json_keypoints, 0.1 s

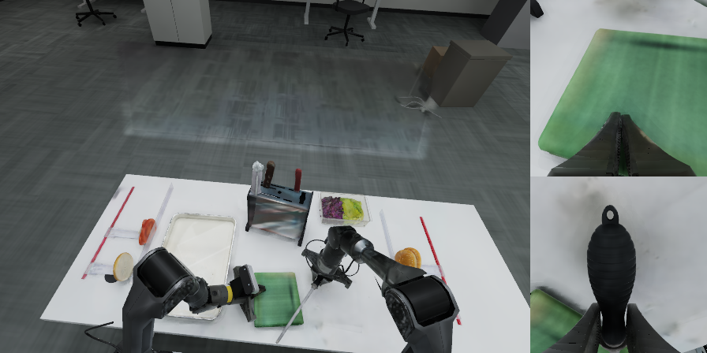R 259 -157 61, -17 11 -98, -58 -81 1, 18. L 222 23 37, 34 -75 -56, -92 -40 -2, 0. Camera -57 24 897, 66 2 -75, 6 -100 3
{"right": {"points": [280.0, -170.5, 178.7, 270.5, -141.8, 61.1, 248.4, -172.4, 61.4]}, "left": {"points": [181.4, 113.9, 104.9, 212.9, 19.4, 37.2, 231.2, 27.4, 37.5]}}

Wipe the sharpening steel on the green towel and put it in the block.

{"right": {"points": [256.2, -143.4, 181.3, 247.8, -120.7, 63.3, 233.8, -134.9, 63.2]}, "left": {"points": [169.9, 118.8, 98.7, 196.6, 27.3, 25.1, 215.1, 35.0, 25.0]}}
